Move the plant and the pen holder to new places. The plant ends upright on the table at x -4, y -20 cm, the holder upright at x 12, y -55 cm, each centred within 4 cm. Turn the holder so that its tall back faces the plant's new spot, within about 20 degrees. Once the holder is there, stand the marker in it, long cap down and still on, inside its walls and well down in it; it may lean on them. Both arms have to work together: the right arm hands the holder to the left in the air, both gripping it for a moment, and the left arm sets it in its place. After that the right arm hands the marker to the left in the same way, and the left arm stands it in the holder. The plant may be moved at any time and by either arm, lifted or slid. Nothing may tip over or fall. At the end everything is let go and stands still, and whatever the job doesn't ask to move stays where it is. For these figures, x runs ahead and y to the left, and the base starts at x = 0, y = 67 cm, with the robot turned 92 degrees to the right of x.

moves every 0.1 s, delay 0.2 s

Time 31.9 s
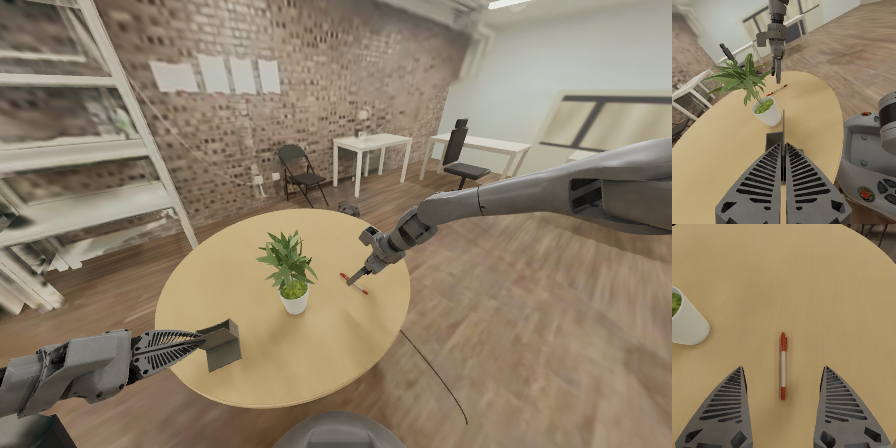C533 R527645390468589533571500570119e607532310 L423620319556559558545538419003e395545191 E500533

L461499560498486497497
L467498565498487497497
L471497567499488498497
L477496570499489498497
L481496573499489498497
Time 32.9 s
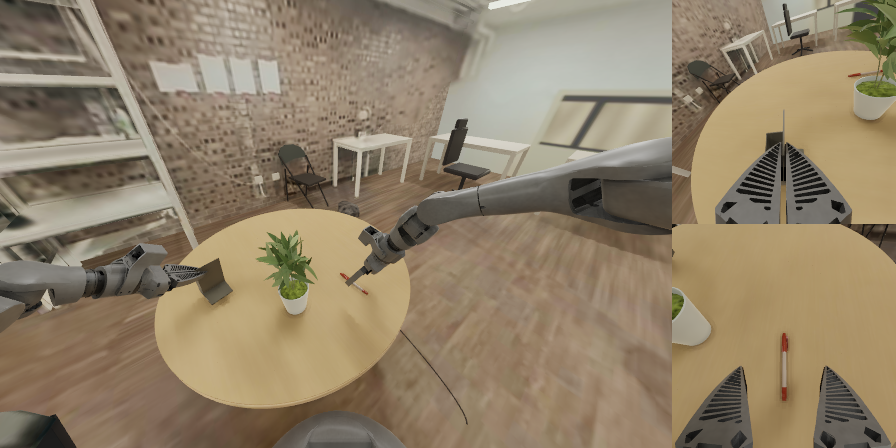C533 R526645390468589533571500570119e607532310 L395627379532563571578525442003e382548236 E500533

L477472575503490500497e507513553
L486474562504492499497
L490474548504494499497
L494481527503497500497
L496489511
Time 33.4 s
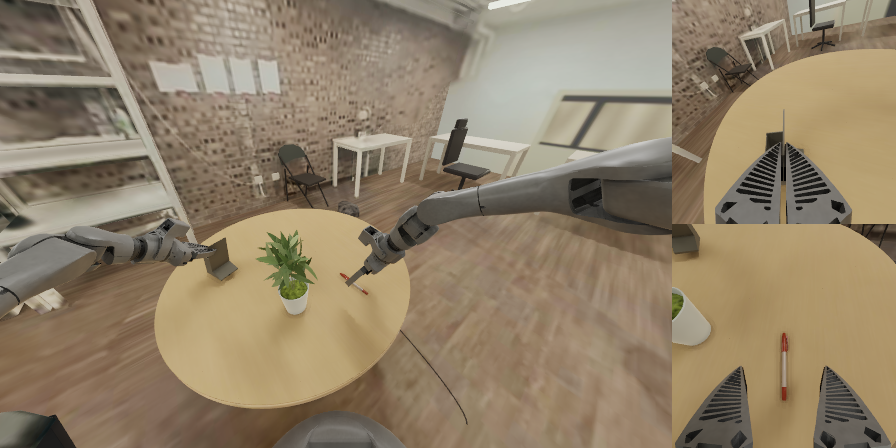C533 R526645390468589533571500570119e607532310 L388624406523563574585524453003e383550258 E500533

L497497503
L497499501
L497499501
L497499501
L497499501
L498499501
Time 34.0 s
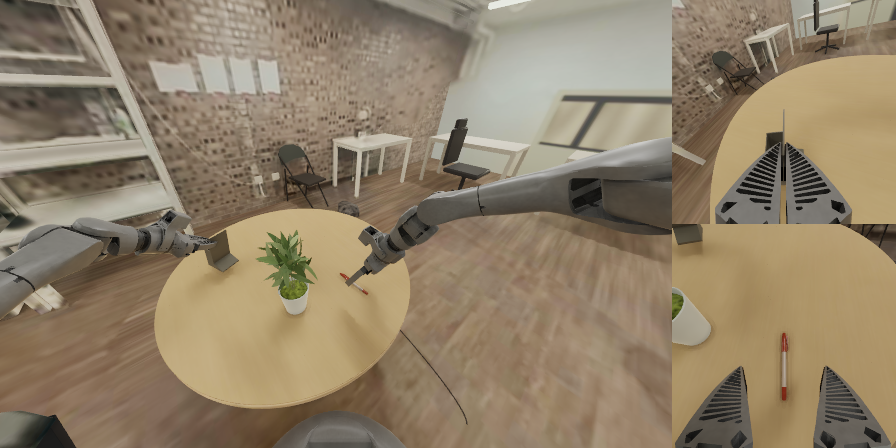C533 R526645390468589533571500570119e607532310 L388622408523562575585524454003e384550262 E500533

hold
hold
hold
hold
R497510504500500500460 L500508500499499500497
R494519507500500500460 L501516500
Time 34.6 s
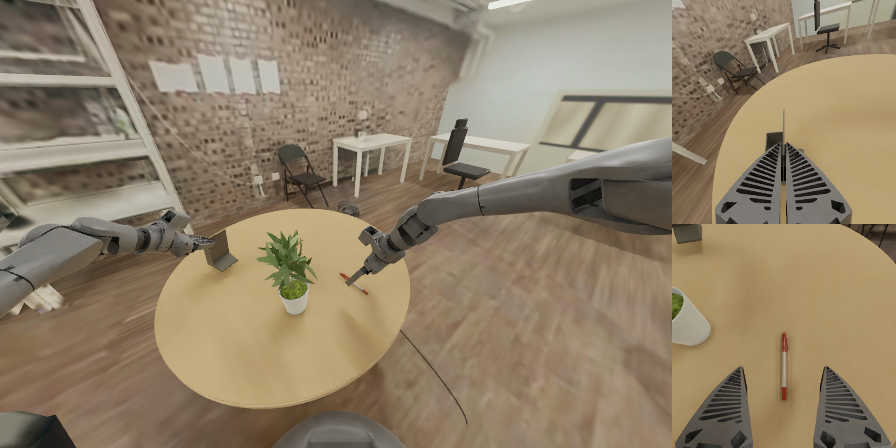C533 R526645390468589533571500570119e606533310 L387622409523562575585525454003e384550262 E500533

R489527510500500501460 L501520500
R486531512501499501460 L502518501500500501497
R488527510501499500469 L502513502
R490520507500499500493 L502508502
R492511506 L501503502
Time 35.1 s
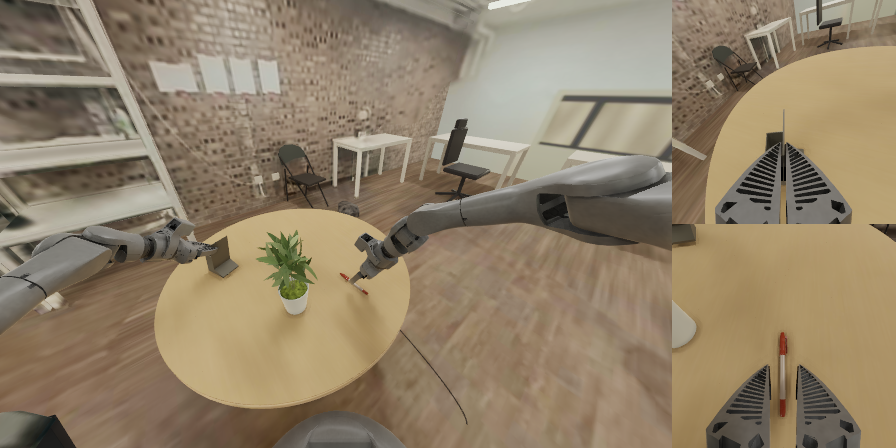C533 R523658393468589533572500570032e601539312 L387631408521564574586525455003e385553263 E500533

R494507505e495511500
R496503503e499508499
R502505498
R502502500
hold
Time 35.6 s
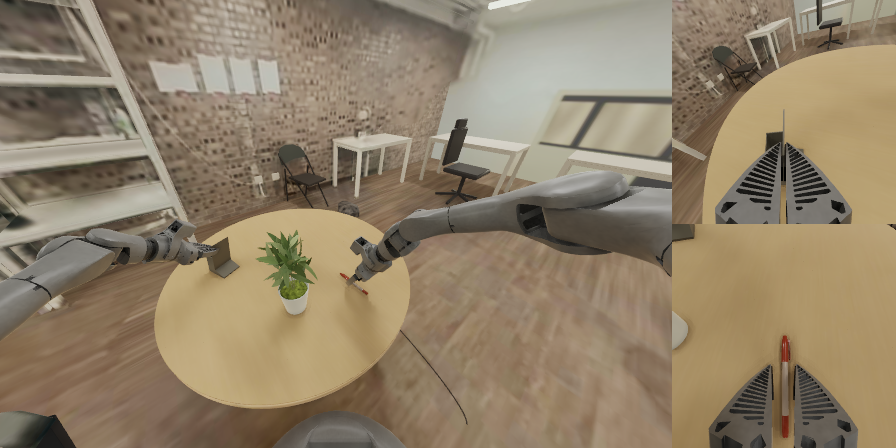C533 R520661395467589533571501570033e597544313 L387631409521564574586525455003e385554263 E500533

hold
hold
hold
hold
R501500500500500500467 L500500499500500500537
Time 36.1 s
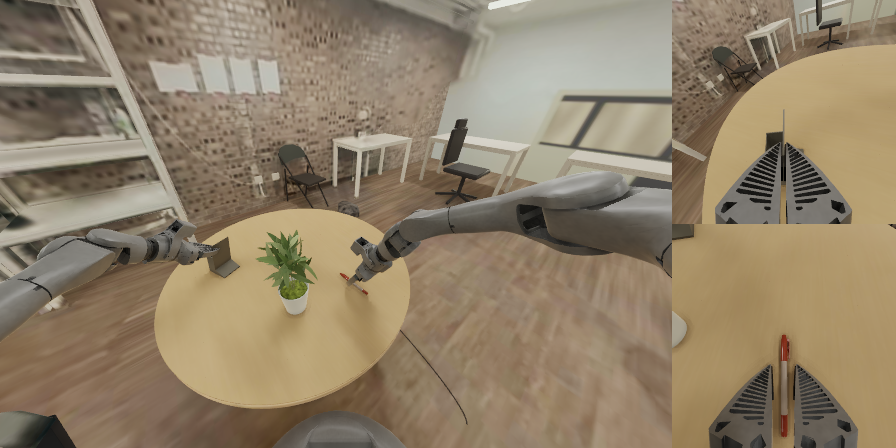C533 R521661395467589533571500570034e597544313 L387631409521563574586525455003e385554263 E500533

R501500500500500500467 L500500499500500500537
R501500500500500500487 L500500500500500500526
R500500500500500500493 L500498501500500500505
R500500500500500500493
R500500500500500500493
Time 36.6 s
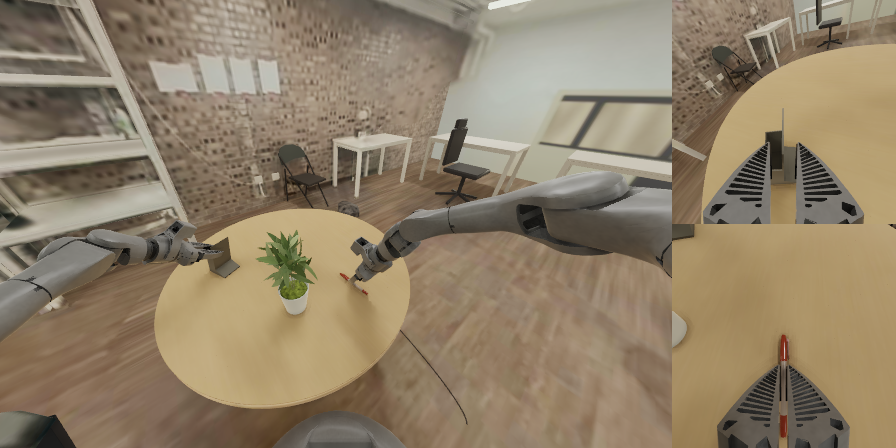C533 R521661395467589533571500570008e597544313 L387631409521564574585525454038e385553263 E500533

hold
R500488500 L498493492
R500477500 L496486483
R496464507497506508493 L494483467
R490457513494511516493 L495484454499501501500
R487462520491515523493 L505508439501506504500e494499442
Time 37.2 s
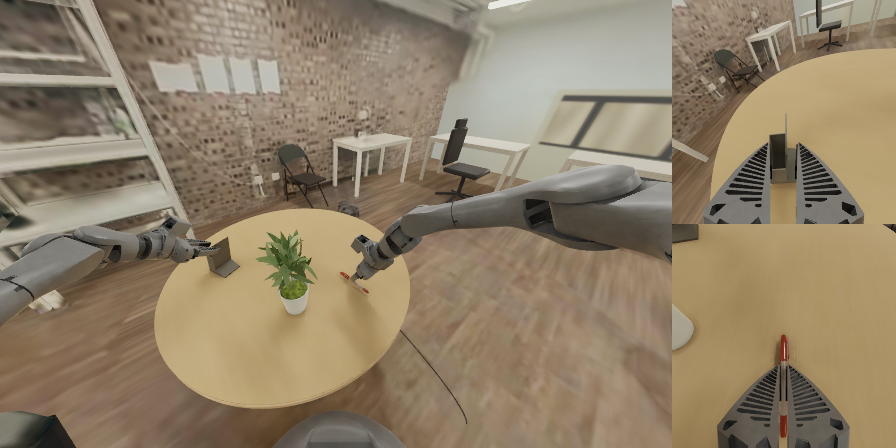C533 R520654395464588531573505569008e599542313 L385622404521561576586526456038e384551255 E500533

R484467524489517527493 L517531428502510505500e500518433
R480462528488518528493 L524545420503512505500
R475451531488518528493e490520501 L527538423506514507500
R473448530487518527493e487520502 L529512443511519510500
R475456524486518527493 L529487461515523512500
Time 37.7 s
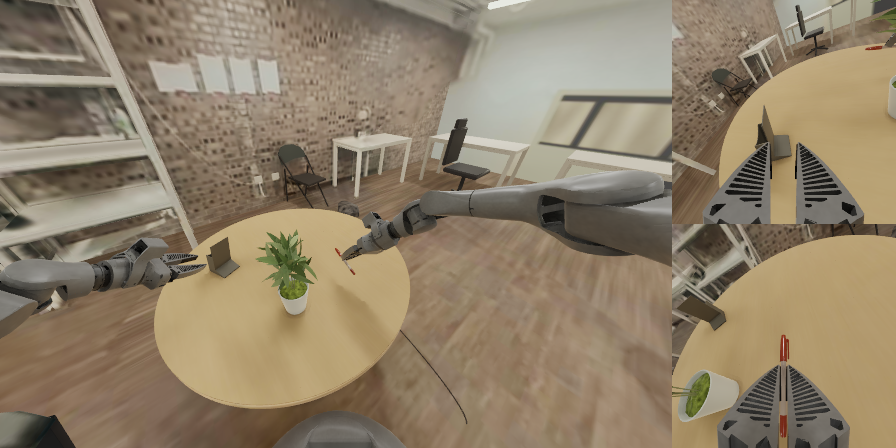C533 R509630408435570531575551542008e600545312 L391625375527556579573541446038e382551230 E500533

R473453525487517528493 L525462488518525514500
R475452528487517528493 L522450506518525514500
R474452526487517527493 L522439519519525514500
R473451524487517527493 L523437522520525515500
R474447515488518527493e508527485 L529436521520524515500e495490544
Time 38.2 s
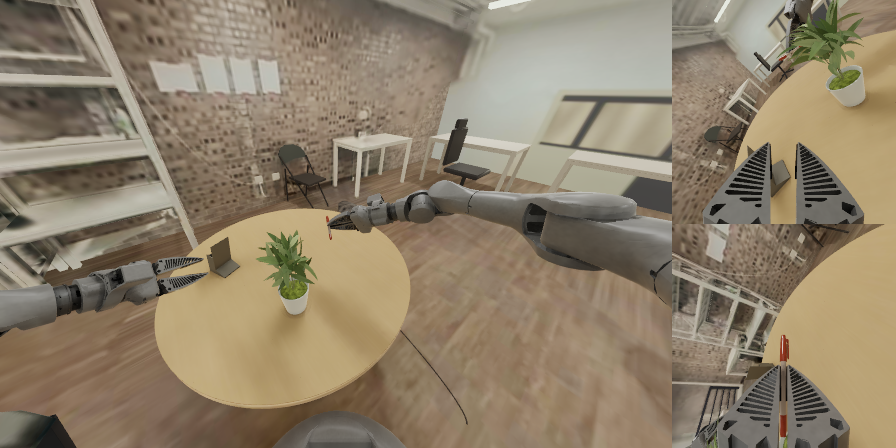C533 R495603421418540541545589504008e596554311 L405608369550542576534571439038e383552226 E500533

R475446505488517526493e514531479 L534436520519523514500e497488543
R480459478489513520493 L542441517517521513500
R483464460491510514493 L546442515517519512500
R491470450495506508493e528521468 L553451509515516510500
R497480446498503503493e522522468 L557456506513514509500e501503516
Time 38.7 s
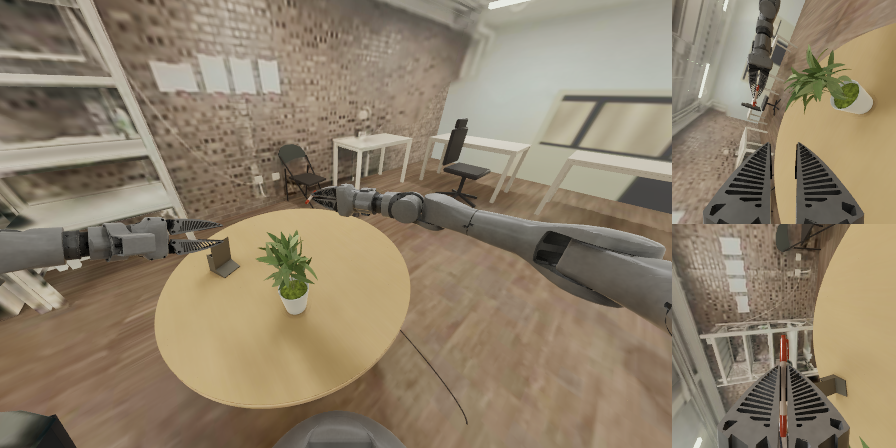C533 R481574418419515557505598481008e602563303 L425583376569535563494590457038e381547245 E500533

R500501456 L562465502511513507500e502509515
R501503470498500499493 L563465503511512506500
R503500488 L559468502509511506500
R503499498e496511494 L554469502509510506500
R503500503e493515495 L538474502507507504500e504509517
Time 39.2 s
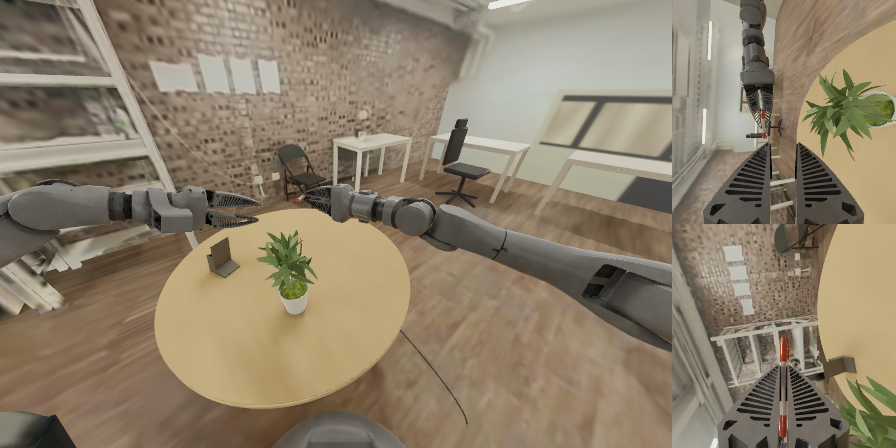C533 R479568399419514557502598480008e611569292 L456567377578535552474594477038e382546254 E500533

R499508498 L526479502506505502500e504514514
R499504498 L514488502503502500500
L504495501
hold
hold
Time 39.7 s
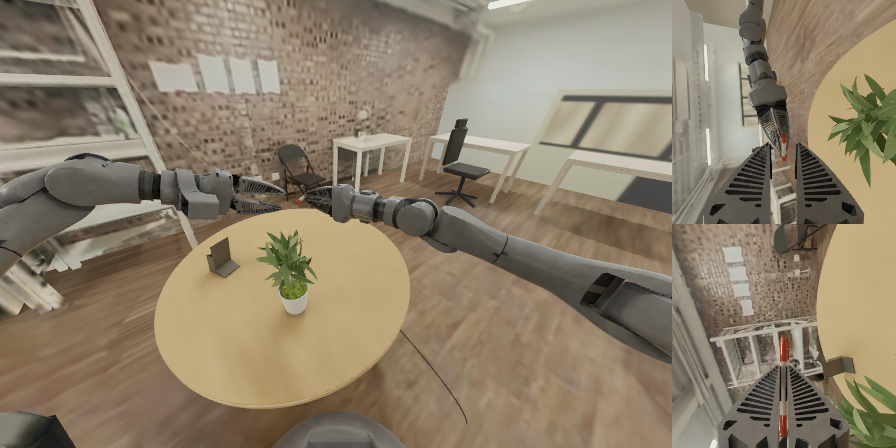C533 R480568399420514558502598479008e610572291 L467560377580534549468594486038e383547260 E500533

hold
hold
hold
hold
L509503506
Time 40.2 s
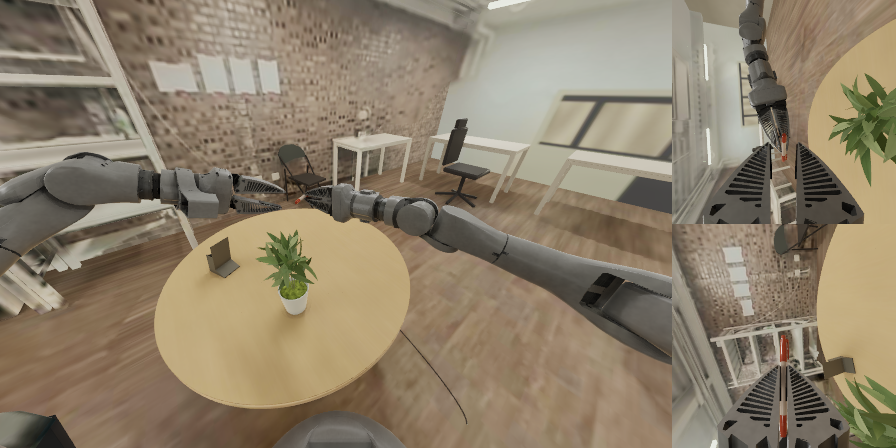C533 R480568400420514558502598479008e610572291 L467560377580534549468594486038e383548261 E500533

L518507511501501500500
L523505514
L523502515
L520500512
L516499510
L509498506
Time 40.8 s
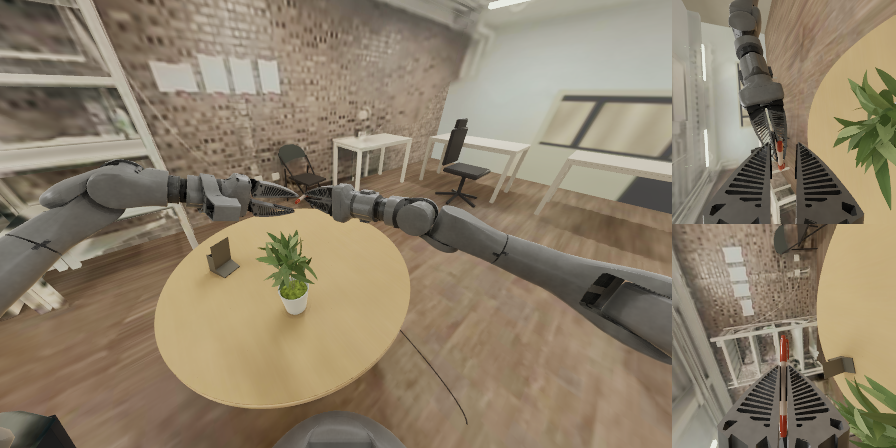C533 R480568400420514558502598479008e609572291 L477566383580535549468594486038e385552266 E500533

L504497502
L501498501
hold
hold
L500499500500501500461
L500500500500501500461
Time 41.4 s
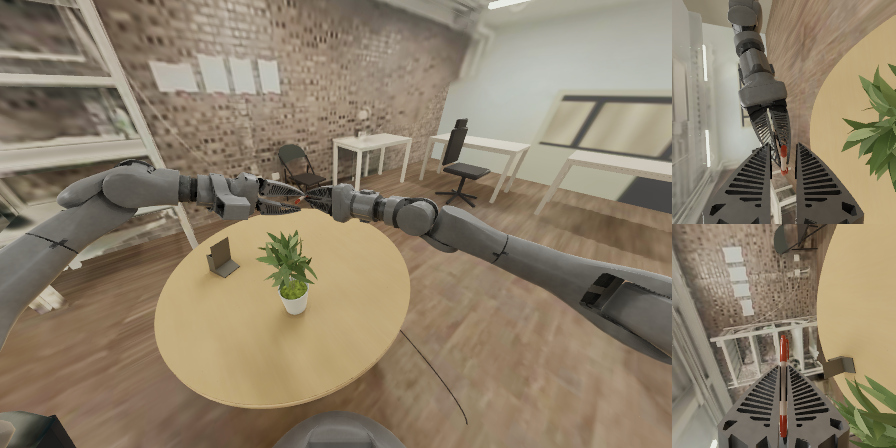C533 R480568400420514558502598479008e609572291 L479565384580534549468594487038e386553268 E500533

L501499499500501500481
L501499499500500500491
L501499499500500500491
L501500499500500500491
hold
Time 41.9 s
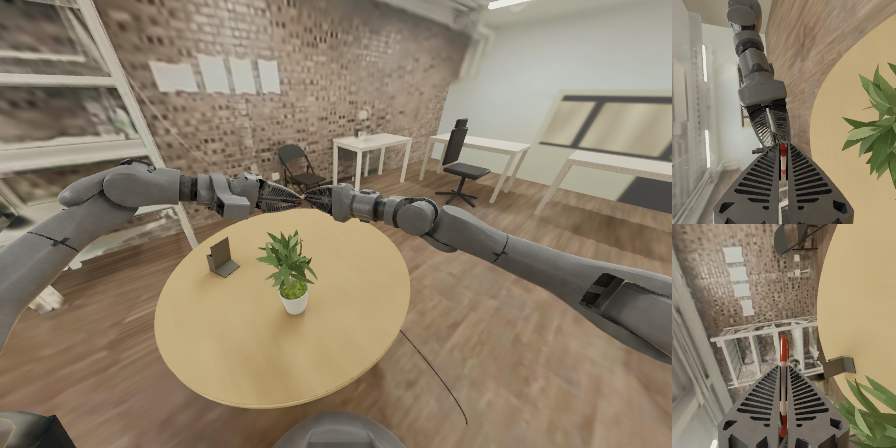C533 R480568400420514558502598479008e609572291 L479565385580534549468594487009e387553268 E500533

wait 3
R500501500500500500533
R500501500500500500533
R500500500500500500525
R500500500500500500505
hold
hold
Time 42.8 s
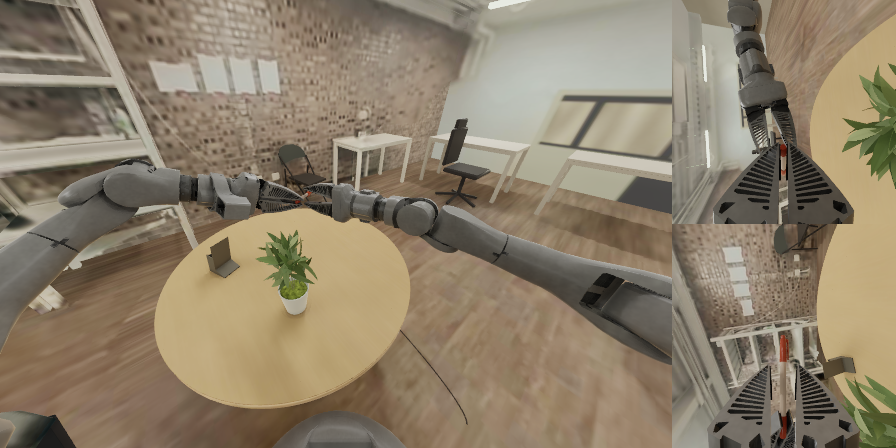C533 R480568400420514558502598479039e611571290 L479565384580534549468594487009e387553268 E500533

hold
R509499494
R517497487
R529493479
R537493473e528497466
R532496477e522500468
R520510479
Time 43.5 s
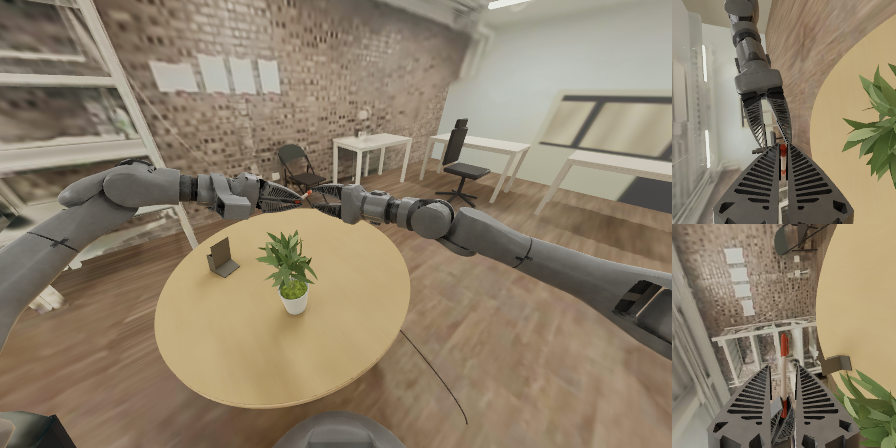C533 R491563393420512559501598481039e617569284 L479565384580534549468594487009e386553268 E500533

R510506488 L489501502497497497491
R504500496 L479503504493493495491
R500498498e496508497 L464508508487486491491
R499497499e494511498 L454512510482481488491
R498504497 L449519509478478486491
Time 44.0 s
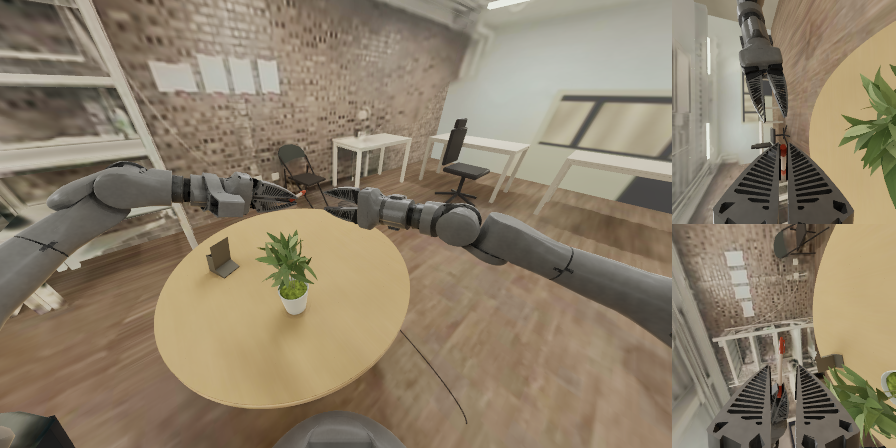C533 R497564389420514559502598480039e622569277 L471563387578532554477595477009e385552263 E500533

R499501498 L447522508477477486491
L448525507476477485491
R499497500e493512498 L450524507476477485491e499507479
R500498500e491514497 L451522507477477484491e500507485
R499506498 L452517508478477483491
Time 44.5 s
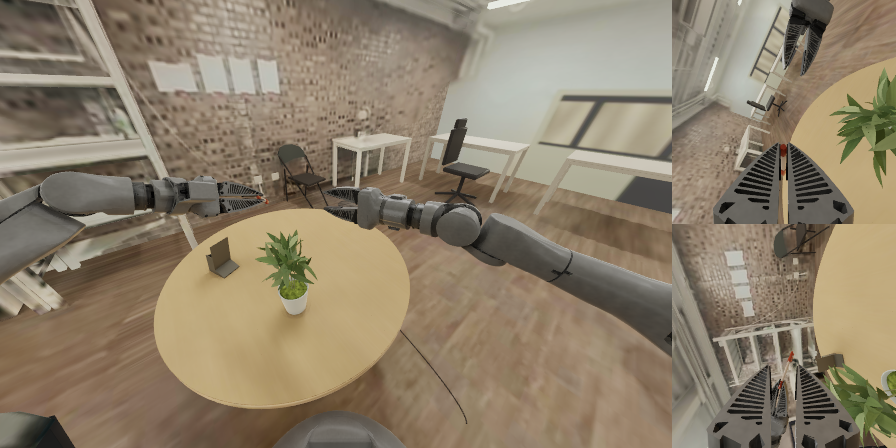C533 R496564388420514558502598480039e621571276 L443568393561536570518580443009e382550249 E500533

L450517508478477484491
R501499502 L450513508478477485491
R501499501e491513498 L448510509478477485491
R502499501e490515497 L444507511479477485491
R498505498 L445505511481478486491e500485524
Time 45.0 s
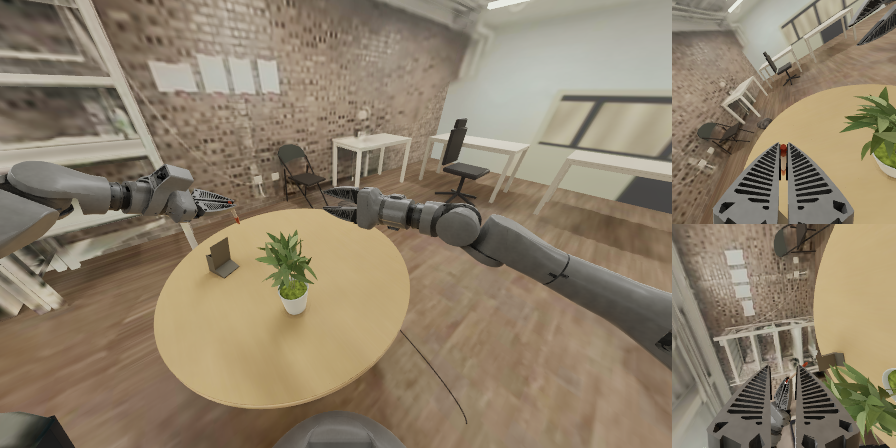C533 R496564388420514558502598480039e619574275 L418576397543550575563543435009e382547249 E500533

L447500511484479487491e502487528
L462493510489485490491
R501498501e491512498 L474490508493490493491
Re491511498 L488490505498495497491
R499503498 L497491502e501503503
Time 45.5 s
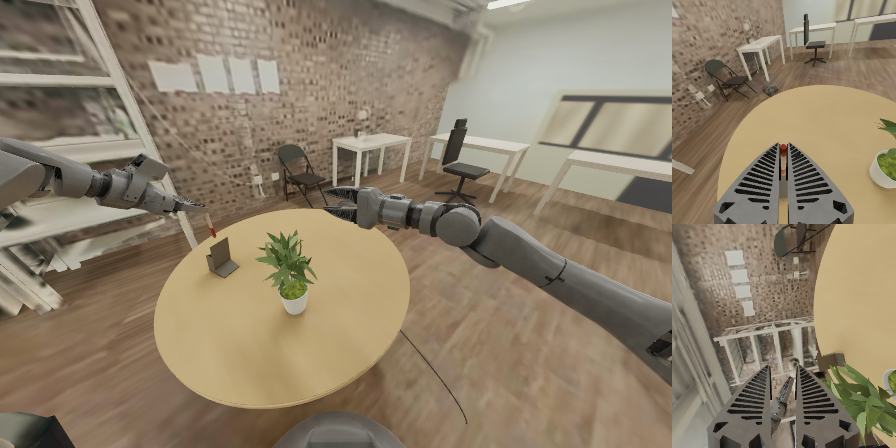C533 R496564388420514558502598480039e617577275 L395581401531563571586513451009e382540258 E500533

L502498500e501505502
L502502499
hold
hold
hold
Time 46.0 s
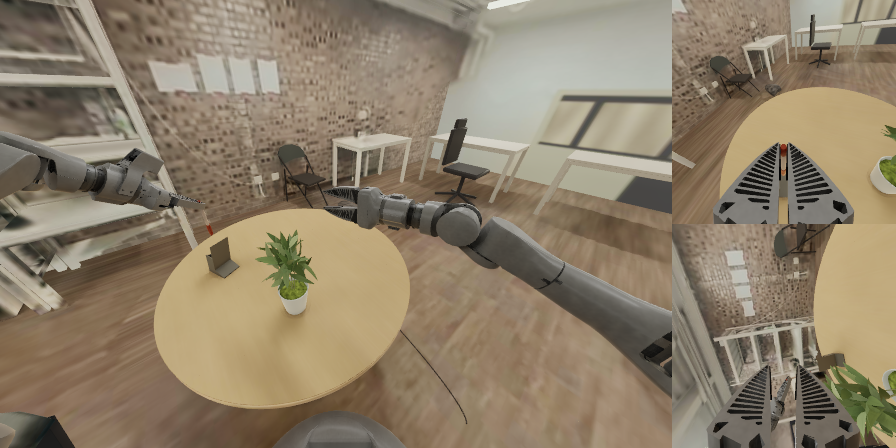C533 R496565388420514558502598479039e616579274 L394579402531562572587512452009e382540260 E500533

hold
hold
hold
L496491506
L492481511499500500491
L484493520499499501491
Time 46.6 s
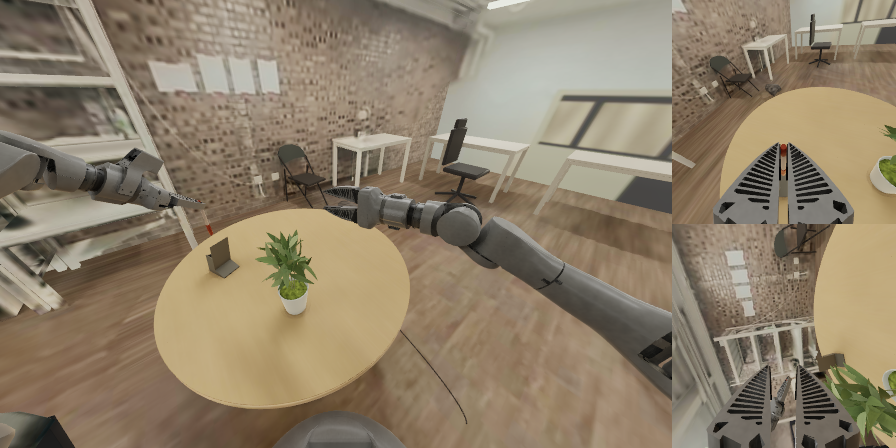C533 R496565388420514558502598479039e615580274 L395579402531564570587511451009e382539261 E500533

L480511525
L488528520e506515517
L493539514500500500491
L496548508
L495546506
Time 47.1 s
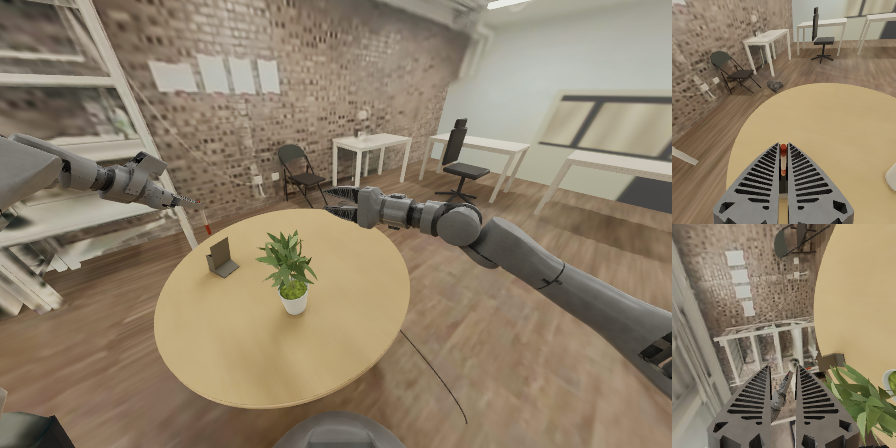C533 R496565388420514558502598479039e615580274 L388588411529565570587512452009e384540269 E500533

L493542503
L493540501
L492537500
L492536499
L491536498
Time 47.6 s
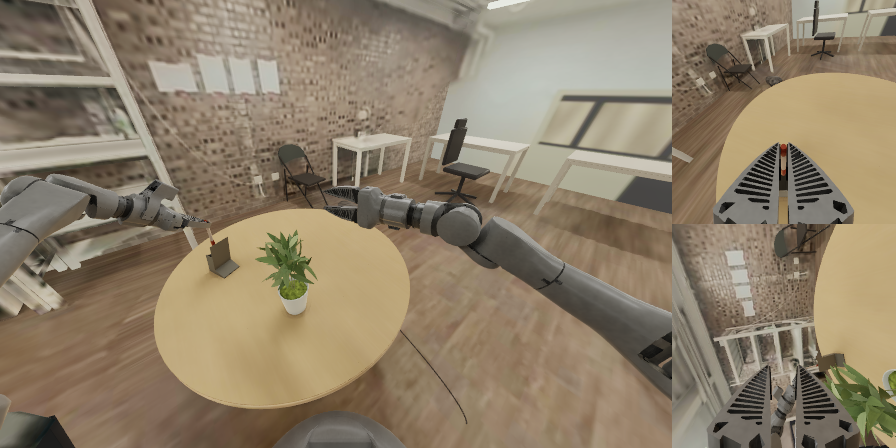C533 R496565388420514558502598479039e615580274 L385607413530565570587512452009e386547272 E500533

L491536498
L492533499
L493531499
L494523500
L495515501
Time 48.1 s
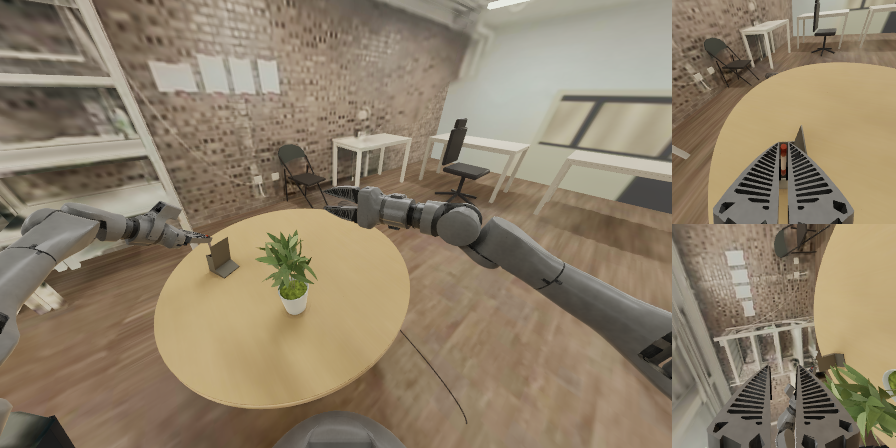C533 R496565388420514558502598479040e615580274 L381624412530566569587511452009e388551274 E500533

L496512501
L497511500
L499507500
L500502500
hold
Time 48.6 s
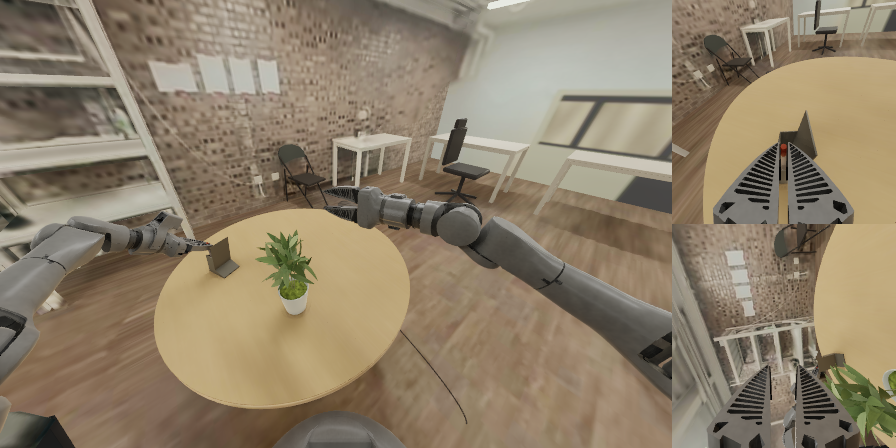C533 R496565388420514558502598479040e615580274 L379630412530566569587511452009e390553276 E500533

hold
L500501500500500500514
L500501500500500500510
L500500500500500500508
hold
hold
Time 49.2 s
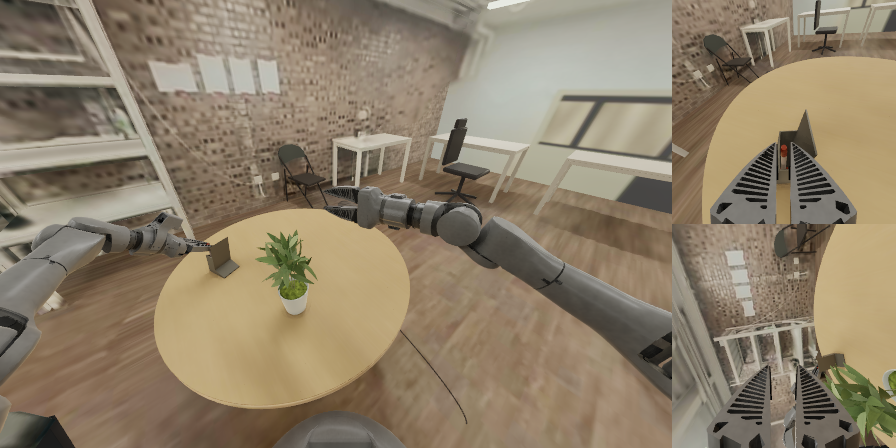C533 R496565388420514558502598479040e615580274 L379630412530566569587511452017e390553276 E500533

hold
L497494494
L494488488
L491481477
L489478469
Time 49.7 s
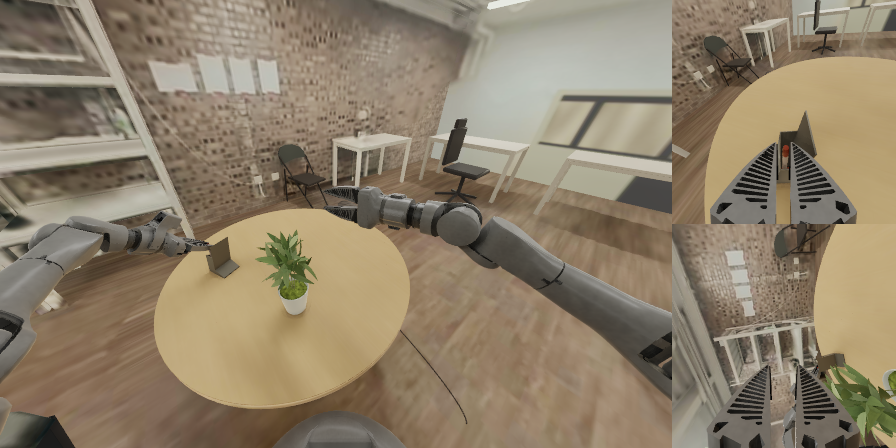C533 R496565388420514558502598479040e615580274 L378627410529565570587512452017e388552273 E500533

L487477466
L488478467
L492483476
L496490483
L500495491
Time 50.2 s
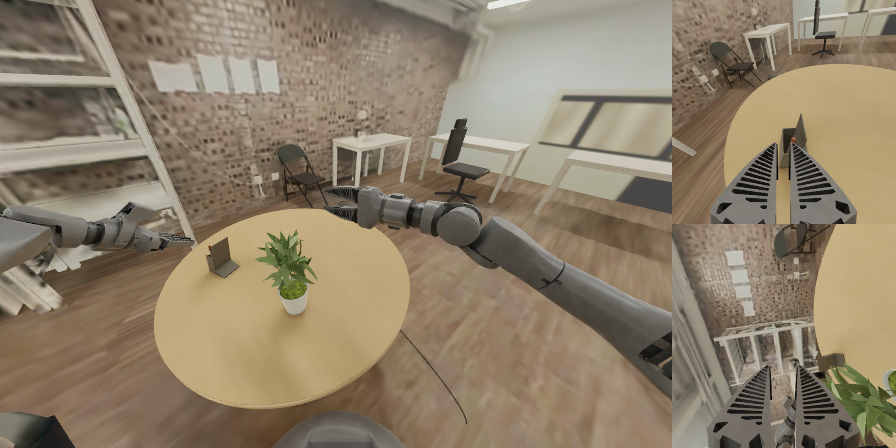C533 R496565388420514558502598479040e615580274 L372613398529565570587512452017e383547261 E500533

L501500496e500504497
L502501498e500505498
L502501499
hold
hold
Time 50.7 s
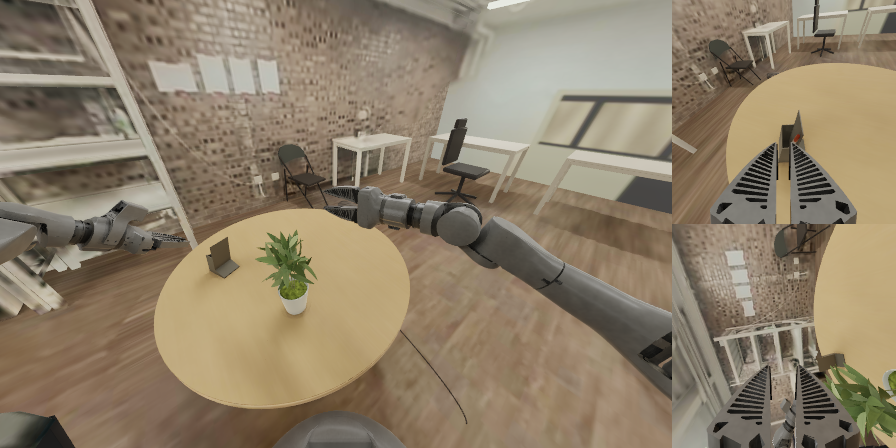C533 R496565388420514558502598479040e615580274 L372612396529566570587512452017e383546259 E500533

hold
hold
hold
hold
hold
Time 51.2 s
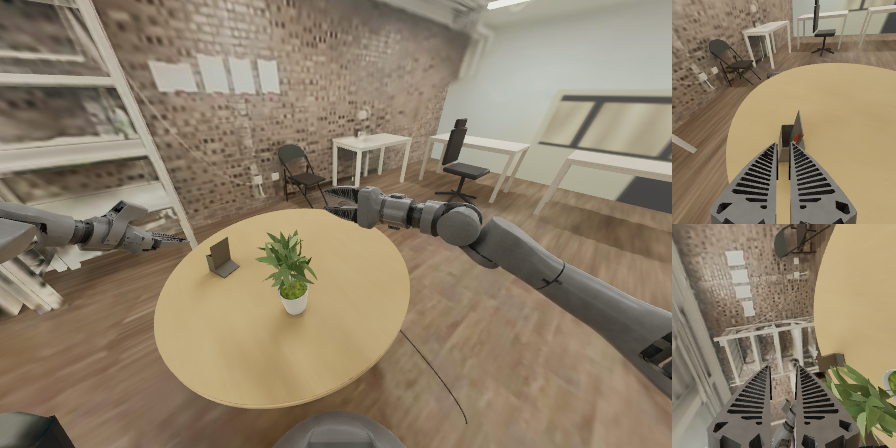C533 R496565388420514558502598479040e615580274 L372612396529566569587512452017e383546258 E500533

hold
hold
hold
hold
hold
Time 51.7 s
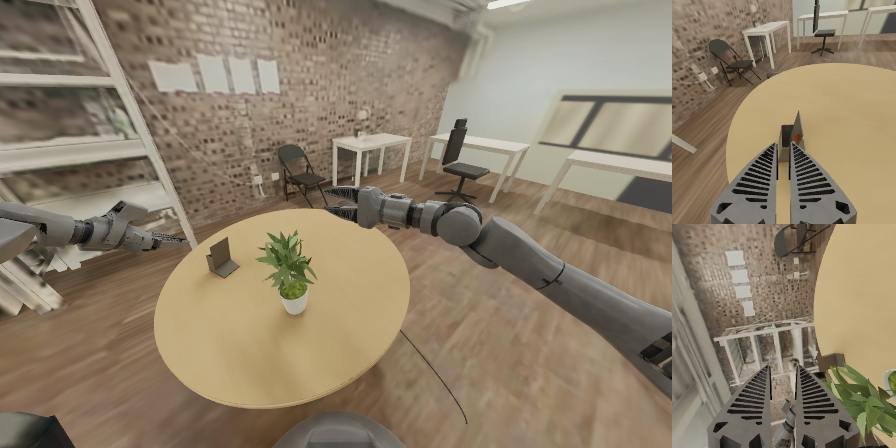C533 R496565388420514558502598479040e615580274 L372612395529566569587512452017e383546258 E500533

hold
hold
hold
hold
hold
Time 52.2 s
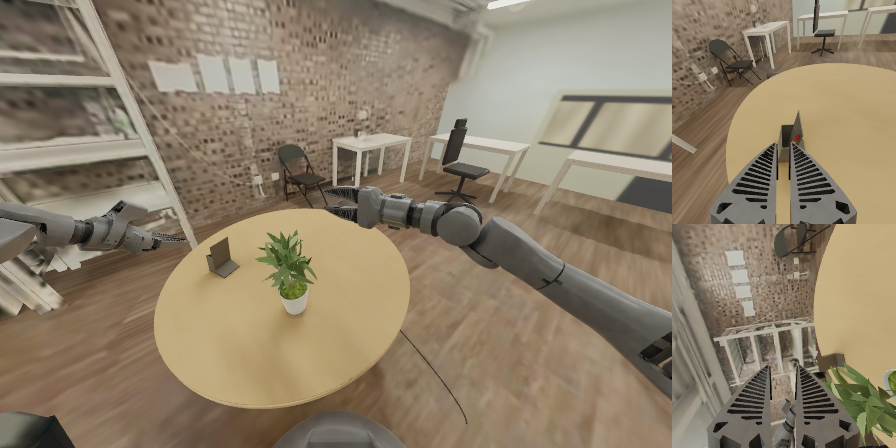C533 R496565388420514558502598479040e615580274 L372612395530566569587512452017e383546258 E500533

done
